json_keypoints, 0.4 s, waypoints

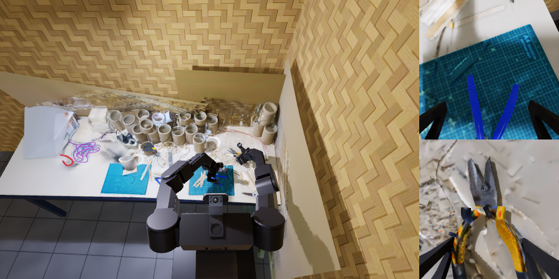R 608 -208 16, 38 33 -87, 66 -75 0, 82. L 444 -47 41, -19 -50 -85, -93 38 -1, 98. Camera -193 19 1435, 56 0 -83, -1 -100 -1
{"right": {"points": [562.4, -247.7, 120.1, 573.9, -169.8, 16.1, 641.2, -246.8, 16.1]}, "left": {"points": [466.4, 12.5, 142.8, 389.1, -25.3, 40.6, 498.1, -69.6, 42.2]}}

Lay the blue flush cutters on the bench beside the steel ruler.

{"right": {"points": [562.5, -247.7, 120.2, 587.6, -185.3, 16.2, 627.6, -231.2, 16.2]}, "left": {"points": [459.6, 8.0, 124.3, 379.1, -29.1, 23.8, 489.2, -74.6, 23.0]}}
